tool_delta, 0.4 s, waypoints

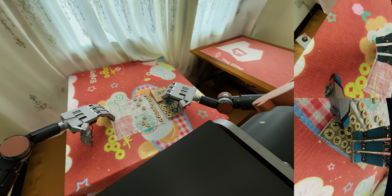R 152 584 494, 0 99 15, 45 13 -88, 15, tips -98 -68 134, -92 -100 129, -61 -108 118, -36 -122 113. L -279 580 305, -19 97 -15, 10 18 98, 145, tips -104 36 147, -158 206 126, -127 221 126, -95 234 127. Base. Head -32 46. Camera 614, 0 71 70, 100 0 0

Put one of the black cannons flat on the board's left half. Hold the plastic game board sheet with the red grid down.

R500499493 L500500500t499500500i501499501m500500500r500500500 B500500500 E500500
